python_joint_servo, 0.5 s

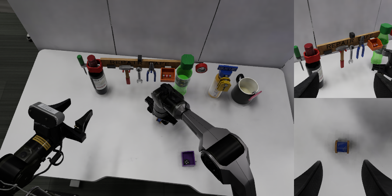R joints 41 131 -102 -4 63 78, 364 -15 74, 9 2 -100, -59 -80 -7, 46. L joints -23 38 -36 3 21 -3, 244 217 342, 88 -33 -34, -35 -94 0, 68. Camera -4 -7 938, 46 5 -89, 12 -99 0
right.servo_j([0.712, 2.282, -1.778, -0.069, 1.101, 1.355])
right.gripper.move(0.046)
left.servo_j([-0.395, 0.655, -0.623, 0.047, 0.373, -0.046])
left.gripper.move(0.068)

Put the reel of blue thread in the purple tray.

right.servo_j([0.710, 2.294, -1.781, -0.085, 1.075, 1.370])
